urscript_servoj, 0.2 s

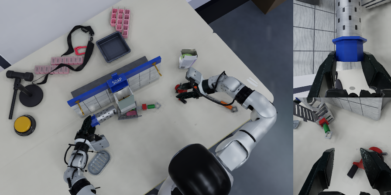R joints -15 -77 17 0 77 35 36, 281 -196 75, 47 68 -57, 55 -73 -42, 41. L joints -49 54 -48 46 20 -49 -2, 388 145 78, 64 -69 -34, -41 7 -91, 37. Camera 80 115 1139, 23 -17 -96, -59 -81 0
servoj([-0.2702, -1.3508, 0.3014, -0.0006, 1.3447, 0.6161, 0.6283]) # right
rq_move(126) # right
servoj([-0.8589, 0.9428, -0.8338, 0.8050, 0.3410, -0.8629, -0.0278]) # left
rq_move(140) # left

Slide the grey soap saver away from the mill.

servoj([-0.5860, -1.2466, 0.4957, -0.2136, 1.1130, 0.7854, 0.4681]) # right
rq_move(130) # right
rq_move(255) # left
